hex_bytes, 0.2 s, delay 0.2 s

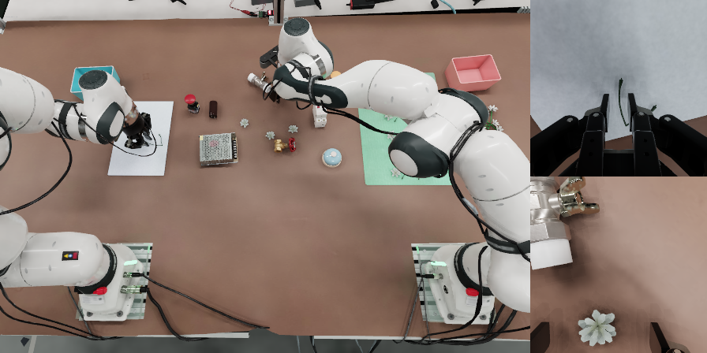R 51 1020 674, -4 100 7, 78 -1 63, 88. L -443 996 480, 0 100 0, 34 0 94, 23. Camera 1032, -3 94 33, 100 3 0

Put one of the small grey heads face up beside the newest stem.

7FE7FB7F8800800800011800800800800800800C06
